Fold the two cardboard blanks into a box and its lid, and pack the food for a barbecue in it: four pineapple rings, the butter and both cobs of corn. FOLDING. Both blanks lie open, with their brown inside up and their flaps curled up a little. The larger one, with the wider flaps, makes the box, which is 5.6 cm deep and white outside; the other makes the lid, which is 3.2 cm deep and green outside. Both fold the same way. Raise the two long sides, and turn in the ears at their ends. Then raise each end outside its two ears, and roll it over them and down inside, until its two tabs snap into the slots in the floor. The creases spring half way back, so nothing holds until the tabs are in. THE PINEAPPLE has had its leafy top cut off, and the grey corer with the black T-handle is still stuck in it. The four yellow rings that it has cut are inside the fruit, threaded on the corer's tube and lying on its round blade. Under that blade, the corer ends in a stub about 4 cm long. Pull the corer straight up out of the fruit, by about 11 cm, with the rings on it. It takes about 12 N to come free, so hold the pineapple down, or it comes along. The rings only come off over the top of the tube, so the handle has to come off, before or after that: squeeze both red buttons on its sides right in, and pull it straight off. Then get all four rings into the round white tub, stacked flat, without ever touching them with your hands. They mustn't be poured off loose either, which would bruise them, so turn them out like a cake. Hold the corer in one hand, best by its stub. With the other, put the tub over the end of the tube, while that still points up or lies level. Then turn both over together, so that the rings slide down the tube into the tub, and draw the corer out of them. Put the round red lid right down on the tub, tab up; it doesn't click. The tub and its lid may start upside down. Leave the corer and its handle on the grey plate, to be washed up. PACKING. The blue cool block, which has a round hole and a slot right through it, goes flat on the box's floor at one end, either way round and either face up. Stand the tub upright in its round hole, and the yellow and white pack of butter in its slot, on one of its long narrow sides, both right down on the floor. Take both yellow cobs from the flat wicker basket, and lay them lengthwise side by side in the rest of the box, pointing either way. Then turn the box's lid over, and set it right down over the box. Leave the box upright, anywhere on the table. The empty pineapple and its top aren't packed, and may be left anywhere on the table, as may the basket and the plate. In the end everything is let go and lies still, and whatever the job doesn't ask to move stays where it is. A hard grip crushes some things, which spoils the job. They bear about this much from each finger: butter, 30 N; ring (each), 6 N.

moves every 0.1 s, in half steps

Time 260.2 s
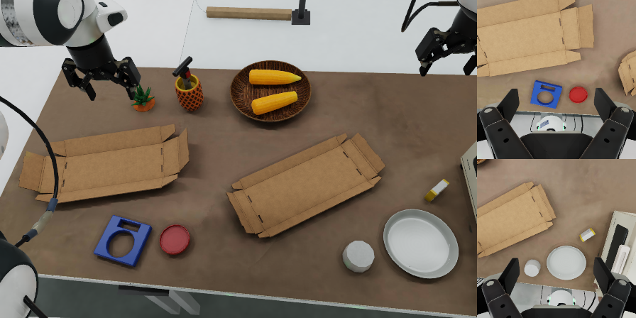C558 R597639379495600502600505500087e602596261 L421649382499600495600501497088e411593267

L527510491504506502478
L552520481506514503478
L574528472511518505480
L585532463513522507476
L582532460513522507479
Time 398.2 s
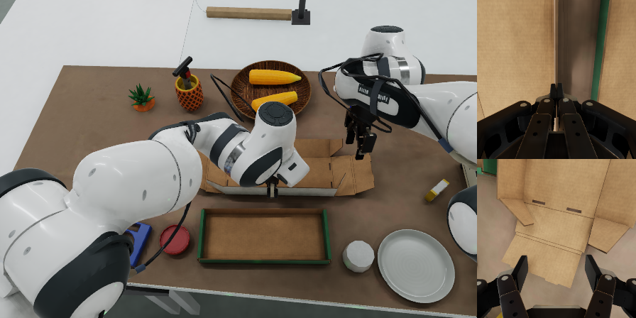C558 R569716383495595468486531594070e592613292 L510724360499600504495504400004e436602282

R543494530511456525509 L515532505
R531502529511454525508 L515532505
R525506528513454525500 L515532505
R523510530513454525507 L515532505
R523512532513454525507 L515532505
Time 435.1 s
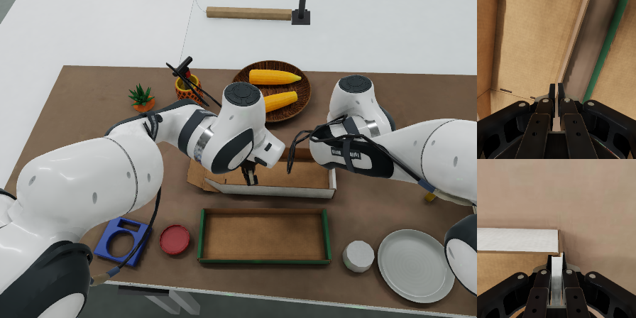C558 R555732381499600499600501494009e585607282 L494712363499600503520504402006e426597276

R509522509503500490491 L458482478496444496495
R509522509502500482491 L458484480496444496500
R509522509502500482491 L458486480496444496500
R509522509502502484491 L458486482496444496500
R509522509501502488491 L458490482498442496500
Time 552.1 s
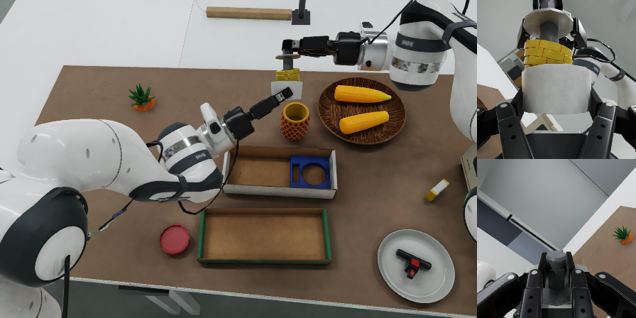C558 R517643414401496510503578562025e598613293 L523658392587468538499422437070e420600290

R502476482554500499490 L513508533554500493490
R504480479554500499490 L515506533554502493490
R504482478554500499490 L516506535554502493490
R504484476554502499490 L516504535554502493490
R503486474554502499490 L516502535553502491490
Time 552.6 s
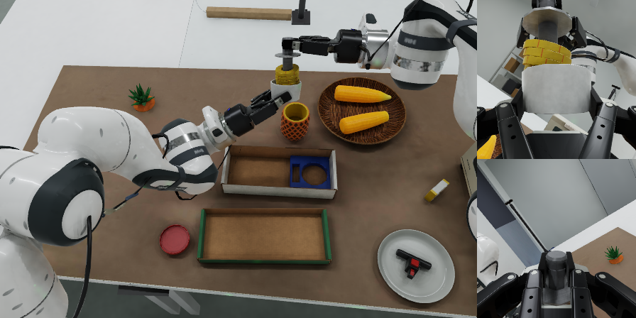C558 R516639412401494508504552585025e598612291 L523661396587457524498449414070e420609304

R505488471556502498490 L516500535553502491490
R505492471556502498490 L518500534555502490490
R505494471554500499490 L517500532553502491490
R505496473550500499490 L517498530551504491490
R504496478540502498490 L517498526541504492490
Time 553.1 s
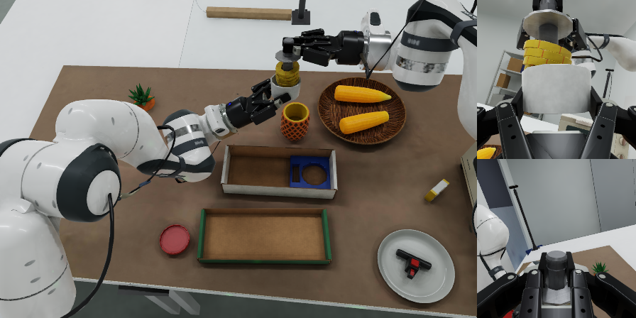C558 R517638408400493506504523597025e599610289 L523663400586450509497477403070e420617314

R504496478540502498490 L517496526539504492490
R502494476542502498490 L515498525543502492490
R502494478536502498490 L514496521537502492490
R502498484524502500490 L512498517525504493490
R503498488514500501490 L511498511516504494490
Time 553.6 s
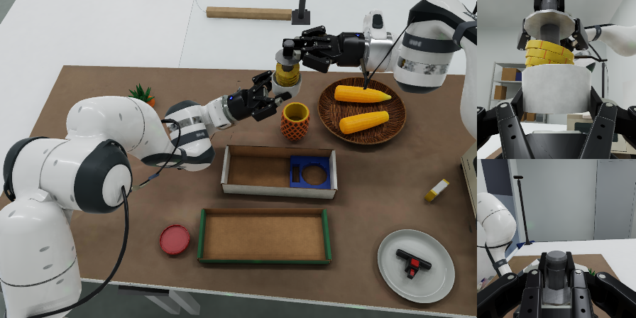C558 R516637406400493505504505600025e599609288 L524663403586449499497496400070e421624320

R503498492510500501490 L511498507510504495490
R505498493508500501490 L509498505508502495490
R506498495506502501490 L508498503506502495490
R506498495 L506500503504502496490
R504496498 L504500502
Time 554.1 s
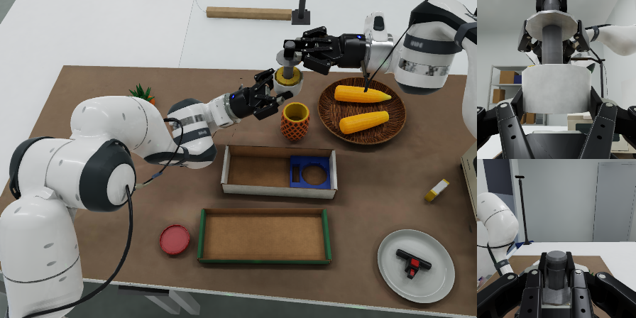C558 R517637405400492504504501600025e599609287 L525663403585448497496499400070e422626321

R500498498
hold
hold
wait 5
R498480504
R498460504
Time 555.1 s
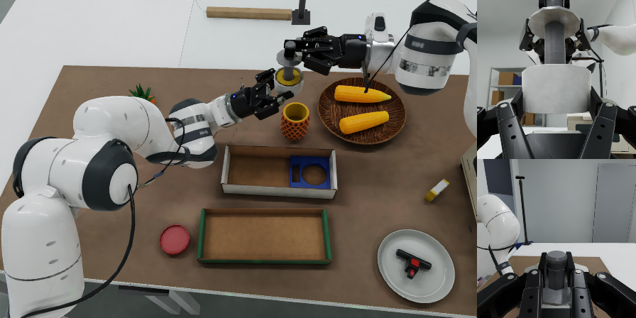C558 R517637404400492505504501600025e599608287 L525663403585447496496500400070e422627322

R498442504
R498432504
R511426507
R521426508
R549446505496498496490
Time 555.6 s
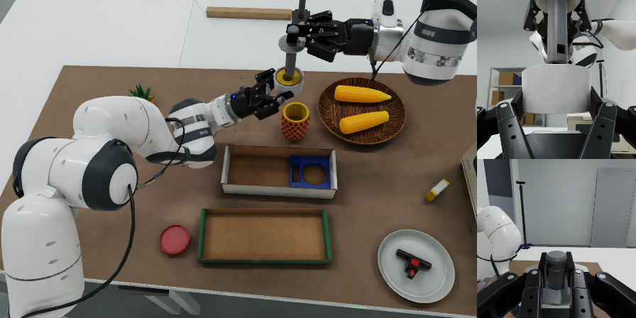C558 R518626403401491505505499600025e600606283 L525663404585447496496500400070e422627322

R572464501493498495490
R592480495493496493490
R573494491493494491490
R559522470490492485490
R545546451486490477490
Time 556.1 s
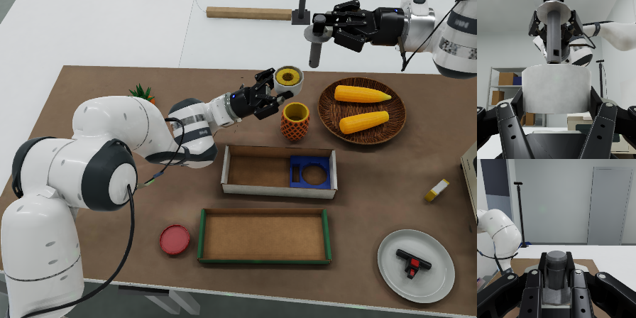C558 R531620404401493508508499600025e603604281 L525663403585447496496500400070e422627322

R542564437483490472490
R534554442483492476490
R538554438483494476490
R542558433483494474490
R545568427481492472490
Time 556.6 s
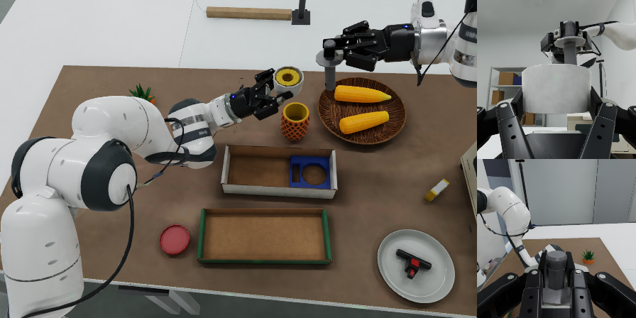C558 R538632395401509505505505600025e604601274 L525663403585447497496500400070e422626322

R540554438483494476490
R540554436483494476490
R542558433483494474490
R547566429481496472490
R540552440483496476490
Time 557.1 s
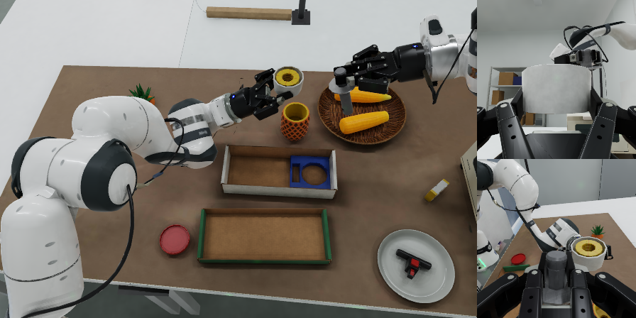C558 R544643386403523502505511599025e604598268 L525663403585447497496500400070e422626322

R542552439483498476490
R544556439483498474490
R548564435481500470490
R541552448483500474490
R541554448485502473490
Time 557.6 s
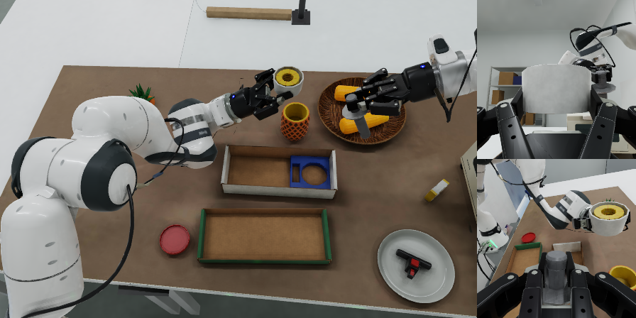C558 R551654376407536498505517598025e604596261 L525663403585447497496499400070e422626322

R543558447485504471490
R548566443485504467490
R541552452487504473490
R543552451487504473490 L503500488
R547556449485506471490 L503500474
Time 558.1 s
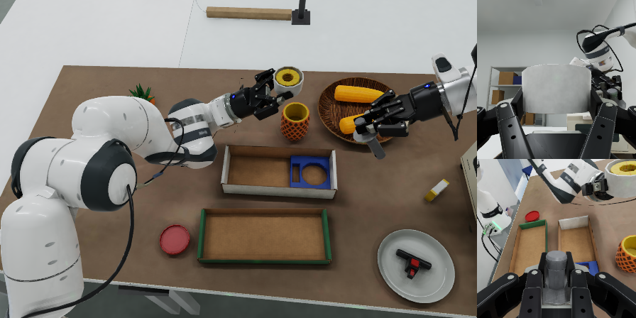C558 R557664367413549496508522597025e604594255 L525663403585447497496499400070e422626321

R552564442485506467490 L506500459
R546550453487506473490 L504498461
R545550451487506473490 L502498458
R547554449487506471490 L502496456
R553562444487506467490 L501498452
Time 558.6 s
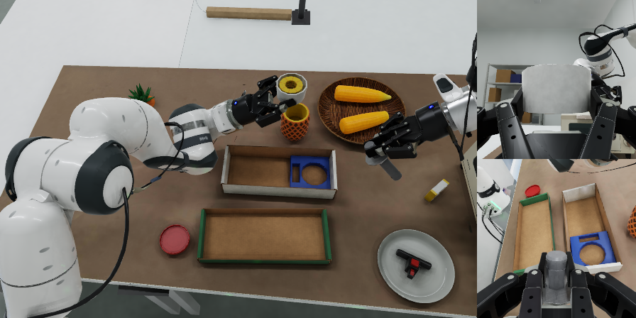C558 R564676357421561494513526596025e603593249 L526663397585448496494498400070e422623319

R544548455489506473490 L500496458504496498490
R546548453489508473490 L498494458504496496490
R547552451489508471490 L498494456504496496490
R553560444489508467490 L499494452504496496490
R544548455491508471490 L498492458504498496490
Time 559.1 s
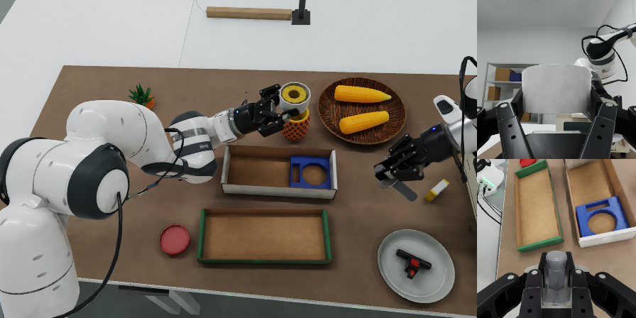C558 R571687348431572492520529594025e602592243 L528664389586449497494497400070e422619316

R544548453491508471490 L496490456506498495490
R547550451491508469490 L495488454506496495490
R553558446491508467490 L495490450505496493490
R544544457493508473490 L496488456503496494490
R544546455493508471490 L495488470503498494490
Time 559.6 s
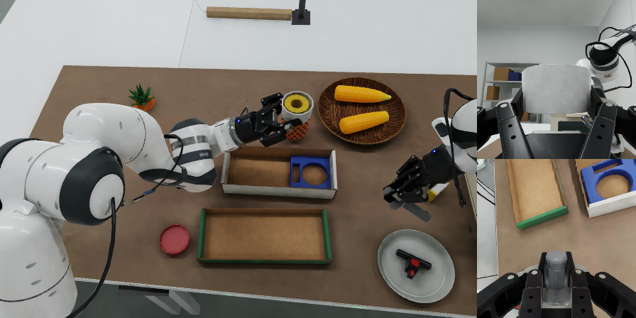C558 R578698339442581491526529592025e601592237 L529664382586449497495497400070e422616313

R548548453493510469490 L492488483503498494490
R551552451493510467490 L491488491505498493490e511496493
R544542457493508473490 L491488495505498493490e512498495
R541536464495508474490 L493490495505498493490
R539530470496508476490 L497490494506498495490
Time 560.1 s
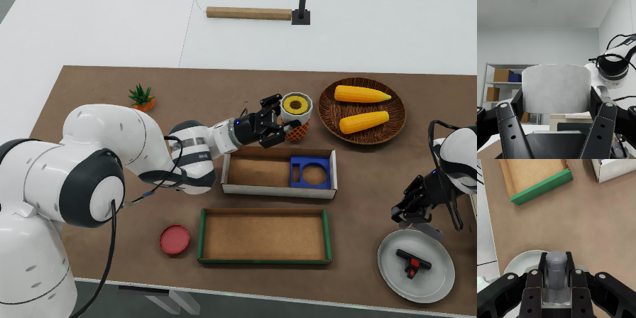C558 R583707331453587489532529590025e599593232 L528664382586448497495498400070e423615312

R538526474496508476490 L499494494504498496490
R534522478496508478490 L500496496
R529516485498506482490
R527510489498506484490
R525508491499506486490
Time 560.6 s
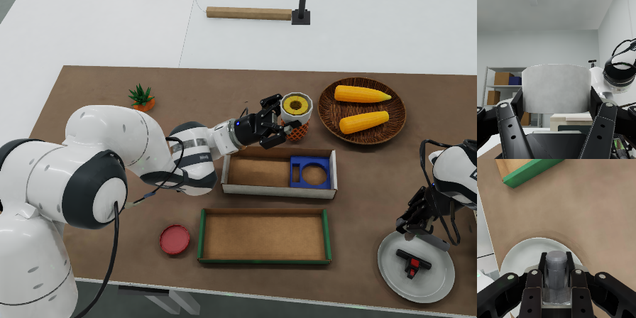C558 R587713326460591489537527589025e598593229 L528663381585447497496499400070e424615311

R523506494499506486490
R524506496499504486490
R524506496499504486490
R520502498497504486490
R518498502499504488490 Le510498495
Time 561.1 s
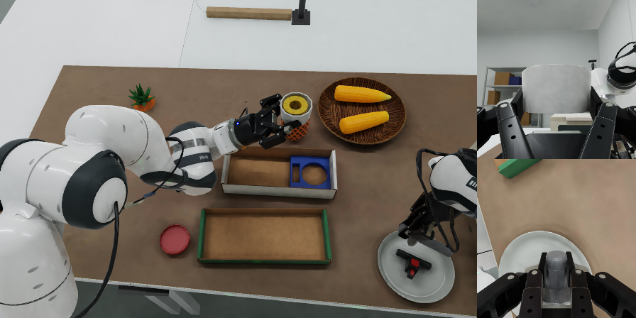C558 R589715323463592488539527588025e597593228 L528663381585447497496499400070e424615311

R517494506499504490490 Le510498495
R515492509499504492490
R515490509499504492490
R515492509499504492490
R511490509499502494490
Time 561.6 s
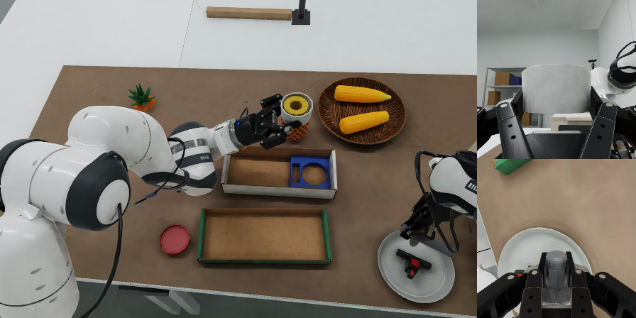C558 R590715323466593488540526588025e597593228 L528663381585447497496500400070e425615311

R507492507
R503494508
R501496506
R498498504
hold
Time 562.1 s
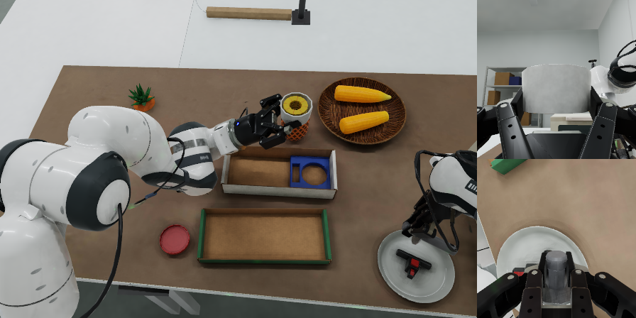C558 R591714324467594489541524588025e597593227 L528663381585447497496499400070e425615311

hold
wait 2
R498520498
R498536498
R500534500
R500540502
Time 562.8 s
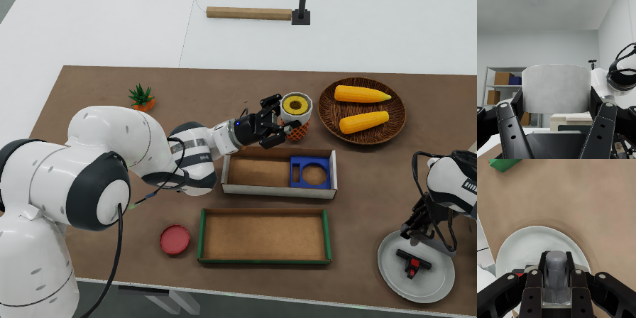C558 R591717324467594487541526587025e597593230 L528663381585447497496499400070e425615311

R500542504
R498542504
R498534502
R496532500
R496528498506498501490
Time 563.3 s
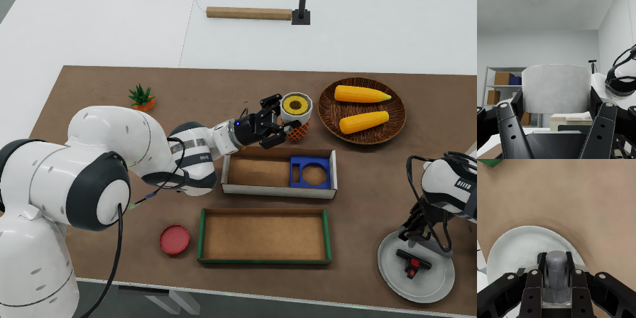C558 R591722324468594486542528586025e598592235 L528663381585447497496499400070e425615311

R496528498506498503490
R494528497506498503490
R494530497506498503490
R492528497506498503490
R492522499508498503490
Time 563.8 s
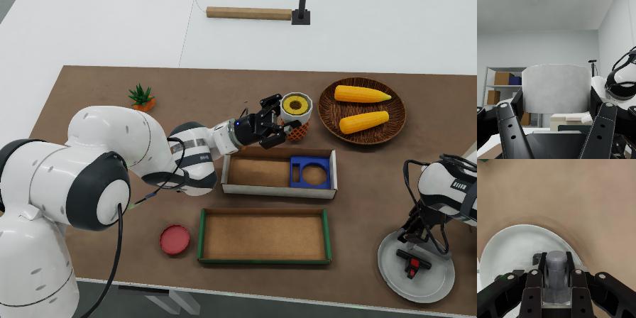C558 R592726324468594485542528586025e599592238 L528663381585447497496499400070e425615311

R490516499508498503490
R490510499509498505490
R490508497507498505490
R490508497507498505490
R490508497506498503490
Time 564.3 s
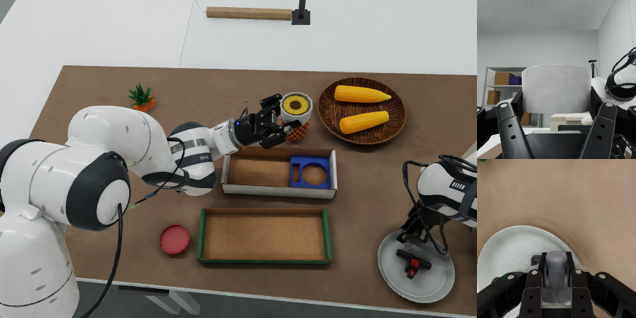C558 R591727324468594486542527587025e599592239 L528663381585447497496499400070e425615311

R492508497506498503490
R496504496
hold
hold
R502496500
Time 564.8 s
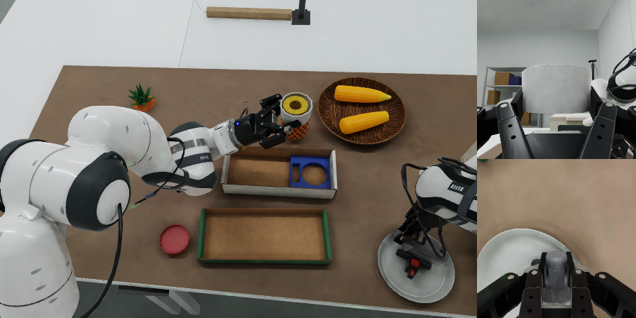C558 R590728324467593488541526588025e599592239 L528663381585447497496499400070e425615311

R502496500
hold
hold
hold
hold
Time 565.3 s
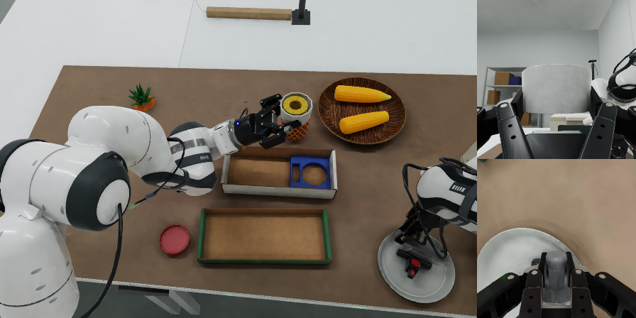C558 R591728324467594488541525588025e599592238 L528663381585447497496499400070e425615311

hold
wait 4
R498496498
R498494498498500500516
R498492498498500500516
R498494498498500500516
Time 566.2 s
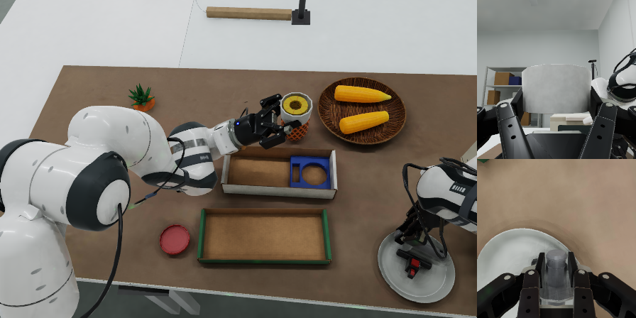C558 R590727324467594489540525588036e599592237 L528663381585447497496499400070e425615311

R498494498498500500511
R504448502
R511402505
R491370531496512496512
R473356553495522490512
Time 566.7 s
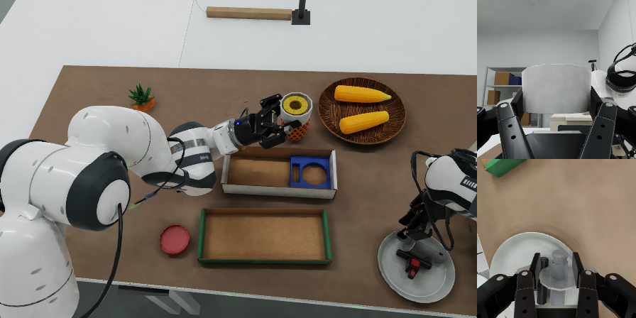C558 R589715327465593490542525587047e598593231 L528663381585447497496499400070e425615311

R453362567490528485526
R439374574488530483515
R432384579486530481525
R432390583486532481513
R430396587484534482518
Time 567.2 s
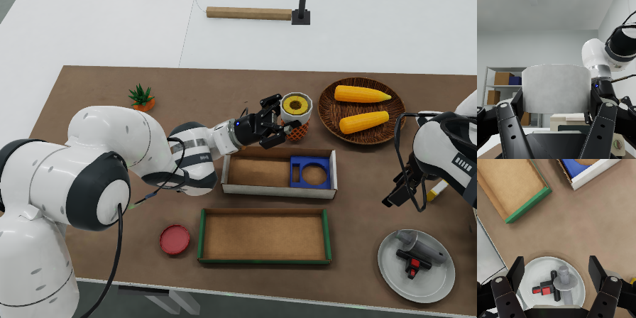C558 R576690339471596495559522577078e595593227 L528663381585447497496499400070e425615311

R429398594484536482508
R425404598484540482507
R422408602484542484500
R418412605484544482500
R414414607486546481500
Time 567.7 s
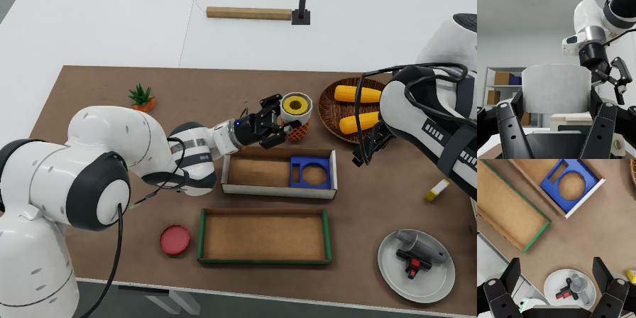C558 R560670353479598497578518560086e594593237 L528663381585447497496499400070e425615311

R422430598486544483500
R429444592488542485500
R436456585489540487500
R459472569489530489500
R456478567491532489500
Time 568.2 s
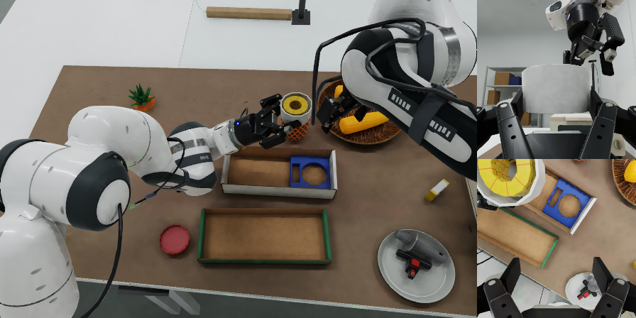C558 R545659365486599499591513540086e594594252 L528663381585447497496499400070e425615311

R451478567491536487500
R448480566493538487500
R438484567495540486500
R442490566495540488500
R448496562495538488500
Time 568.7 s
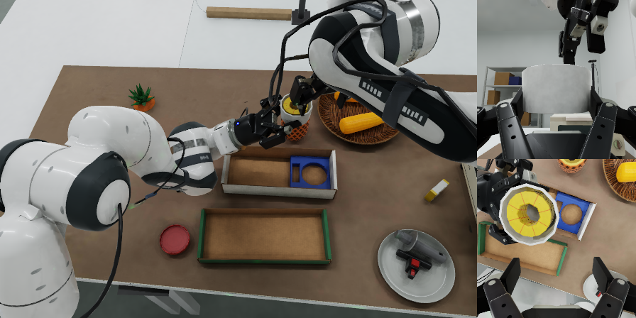C558 R535654371492600501597507522086e593597263 L528663381585447497496499400070e425615311

R465502554493530491500
R473506549495528492500
R481508546495526492500
R482508542495524492500
R486508538495522492500
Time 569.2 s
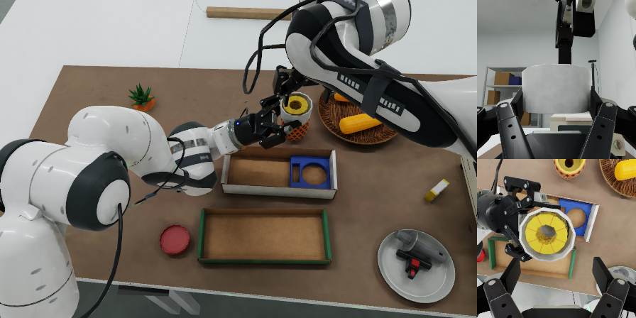C558 R527653376496600501600504507086e590601273 L528663381585447497496499400070e425615311

R488510535495520494500
R491512533497518494500
R493512533497518494500
R495512533497518492500
R499512530497516492500
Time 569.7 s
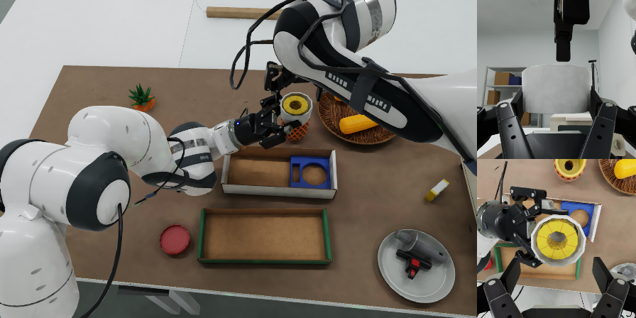C558 R523653378498600502600502500086e588604277 L528663381585447497496499400070e425615311

R503514528495512494500
R509514527496510496500
R513514525496508496500
R515514525498508496500
R514514523497508494500
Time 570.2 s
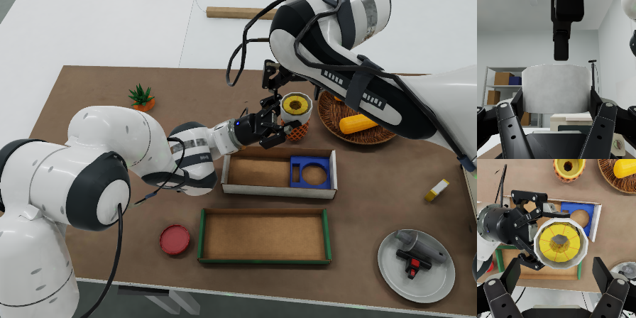C558 R523653379499600501600501498086e587605280 L528663381585447497496499400070e425615311

R512512519498506496500
R505508514
R501504508
hold
R500496498
